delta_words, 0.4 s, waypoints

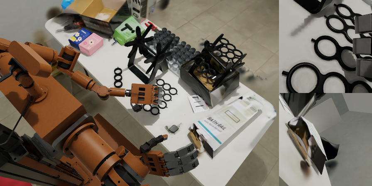R 176 1018 299, 60 39 70, -76 1 65, 114, tips -129 -30 147, -226 -162 111, -203 -195 108, -176 -221 95. L 36 1099 591, -20 92 34, 72 -10 69, 65, tips -135 55 132, -160 130 127, -133 157 128, -107 181 117. Camera 1150, 0 85 52, 100 0 0

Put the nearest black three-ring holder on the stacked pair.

R left 1 up 1 away 2t500500500i501500501m501500501r500500500 L left 5 down 28 near 1 tipaway 0 close 1t500500500i501499499m500500500r499501500
